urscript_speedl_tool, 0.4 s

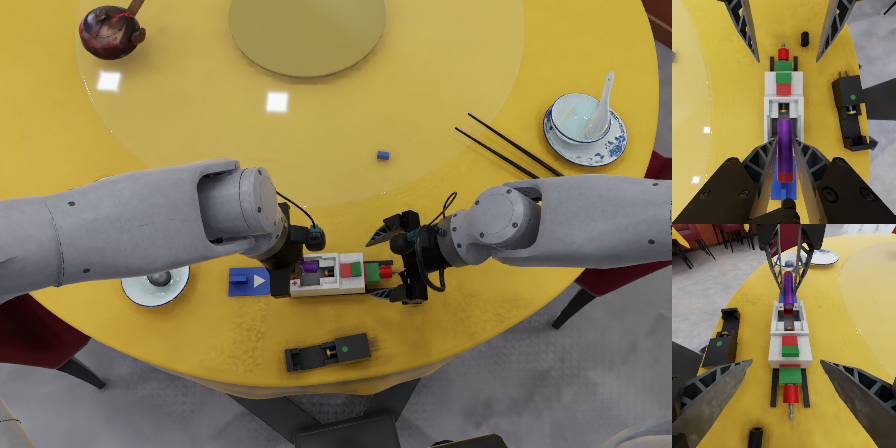R 61 781 241, -69 72 -2, -3 -1 100, 82. L -63 768 241, 26 97 2, 5 1 -100, 18. Camera 856, 0 93 38, 100 0 0

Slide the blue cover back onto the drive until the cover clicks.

speedl(in_tool([-0.010, 0.011, 0.007, 0.00, 0.00, 0.00]), a=5) # right
rq_move(1) # right
speedl(in_tool([-0.007, -0.001, 0.018, -0.02, -0.01, 0.00]), a=5) # left
rq_move(242) # left
